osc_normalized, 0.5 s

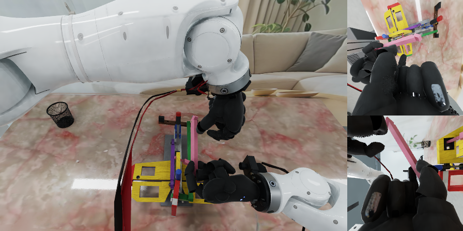R 318 -66 270, 61 60 -51, 27 -77 -57, 10, tips 7 -146 184, 14 -153 177, -26 -133 97, -14 -131 88, 7 -125 77. L 373 -91 334, -3 59 -81, 29 -77 -57, 24, tips -41 134 191, -34 151 184, -41 124 94, -31 126 85, -12 122 85. Camera 96 -12 689, 68 -1 -73, 0 -100 1

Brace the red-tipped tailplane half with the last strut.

[0.001, 0.001, 0.004, 0.000, 0.000, 0.000, 1.00, 0.000, 0.000, 0.000, 0.000, 0.000, 0.000, 0.000, 0.000, 0.000, 0.000, 0.000, 0.000, 0.000, 0.000, 0.000, 0.000, 0.064, -0.109, -0.010, 0.012, 0.016, 0.43, 0.000, 0.000, 0.000, 0.000, 0.000, 0.000, 0.000, 0.000, 0.000, 0.000, 0.000, 0.000, 0.000, 0.000, 0.000]
